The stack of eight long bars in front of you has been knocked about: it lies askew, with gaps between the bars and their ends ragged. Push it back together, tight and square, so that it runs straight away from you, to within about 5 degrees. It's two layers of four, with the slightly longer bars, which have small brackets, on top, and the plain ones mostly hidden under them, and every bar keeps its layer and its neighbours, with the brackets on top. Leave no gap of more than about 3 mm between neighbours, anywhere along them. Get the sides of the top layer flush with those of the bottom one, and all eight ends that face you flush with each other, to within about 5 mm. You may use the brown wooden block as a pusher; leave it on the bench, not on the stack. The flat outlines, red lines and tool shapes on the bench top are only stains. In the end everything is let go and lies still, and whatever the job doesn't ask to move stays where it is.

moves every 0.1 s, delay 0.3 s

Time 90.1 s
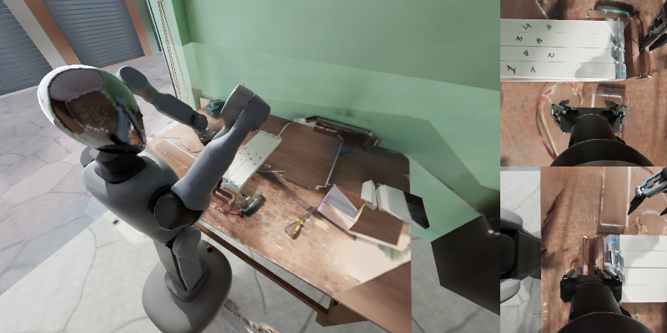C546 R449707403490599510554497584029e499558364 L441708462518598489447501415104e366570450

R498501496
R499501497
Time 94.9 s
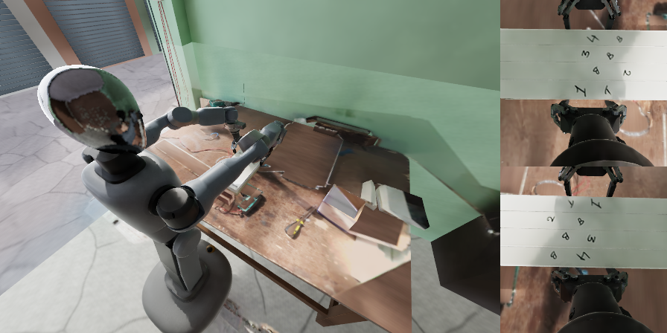C546 R522716473483598511552500585102e504611387 L482716500518598489447500415104e405615449

L503500496
L503499497
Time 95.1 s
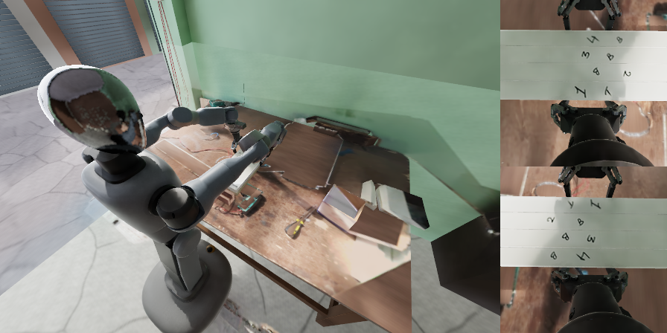C546 R522716474483598511553500585102e504611387 L482716499518598489447501415104e405615449

L503499497
L503500497
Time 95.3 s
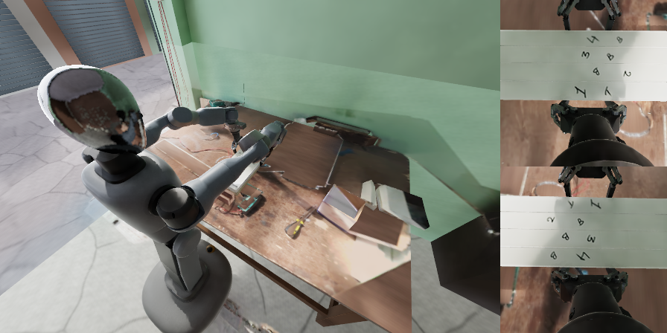C546 R522716474483598511553500585102e504611386 L482716499518598489447501415104e405615449

L502500497
L502500497
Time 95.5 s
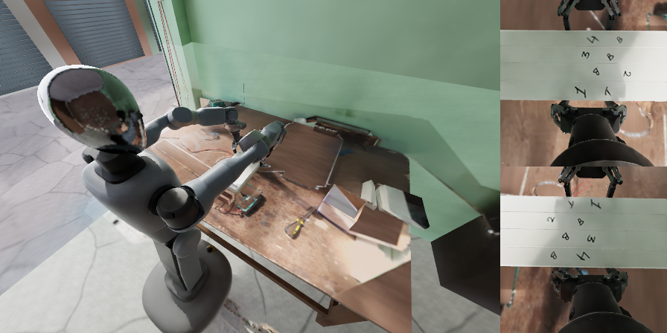C546 R522716474483598511553500585102e504611386 L482716499518598489447501415104e406615449

L502500497
L502500497
L502499497
L502499497
L502500497
R505498497 L496498501
R511497493 L490497505
R517494489 L484494509
R523491486 L478491514
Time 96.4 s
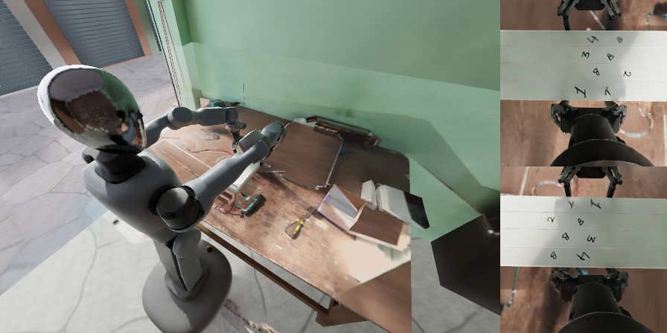C546 R522716473483598511553500585103e504611386 L482716499518598489446501416104e405615449

R522482483 L475482514
R518475481 L475475510
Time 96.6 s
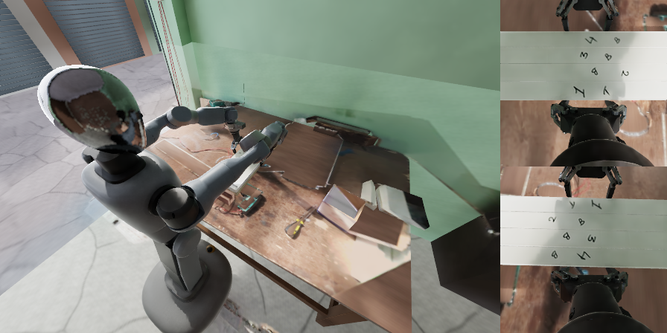C546 R523715473481598512552500585103e505611385 L481715499519597488445500416104e404614450

R514466479 L475467504e467468512
R511462477500501499500e519466471 L473462501e463467510
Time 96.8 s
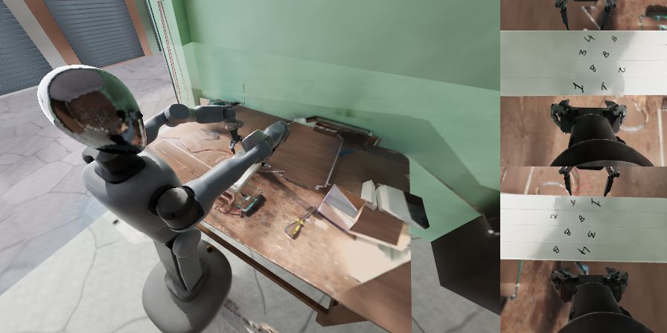C546 R526713470481597512552500585103e507608383 L478713500519597487445500416104e401611451

R509462477e517468470 L477460497500498500500
R504463479500501500500 L478463496
